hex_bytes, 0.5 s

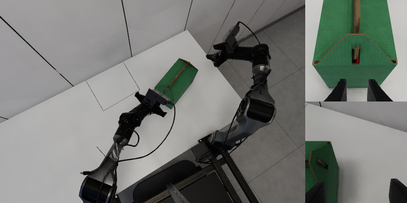R 285 772 509, -62 63 47, 60 -1 80, 59. L 25 826 290, 48 64 60, 79 -1 -62, 19. Camera 1038, 0 95 31, 100 0 0

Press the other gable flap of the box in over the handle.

80080080080080080066B7F67F168680980E820818
